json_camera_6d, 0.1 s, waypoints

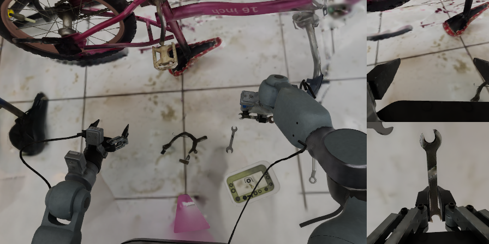R 299 -18 1078, 11 23 97, 16 -96 21, 13. L -229 0 895, 20 -67 72, 98 15 -14, 101. Camera 1084, -12 -23 -97
{"right": {"position": [0.299, -0.018, 1.078], "rotation": [-0.981, -0.130, 0.145, 0.159, -0.965, 0.209], "gripper": 0.013}, "left": {"position": [-0.229, 0.000, 0.895], "rotation": [0.013, -0.731, -0.682, 0.979, 0.147, -0.139], "gripper": 0.101}}

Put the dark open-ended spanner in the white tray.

{"right": {"position": [0.299, -0.018, 1.078], "rotation": [-0.981, -0.125, 0.147, 0.154, -0.966, 0.209], "gripper": 0.000}, "left": {"position": [-0.229, 0.000, 0.895], "rotation": [0.013, -0.731, -0.682, 0.979, 0.147, -0.139], "gripper": 0.101}}
